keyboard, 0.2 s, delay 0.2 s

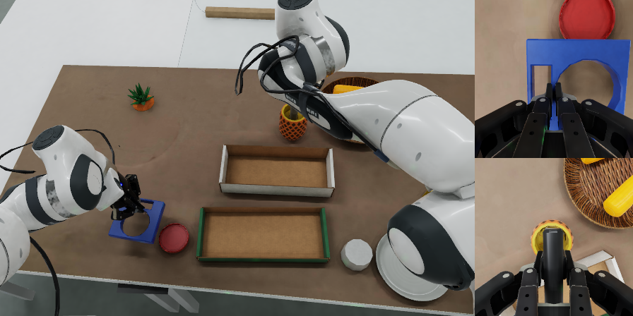R 122 752 671, 9 98 18, 88 1 -48, 29. L -323 873 386, 22 97 -2, -18 2 -98, 7. Camera 949, -5 85 52, 100 6 0

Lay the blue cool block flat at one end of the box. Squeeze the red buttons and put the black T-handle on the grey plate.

R> d8 s15 k2 e3 j1 x29 L> d15 r6 w11 q2 x7
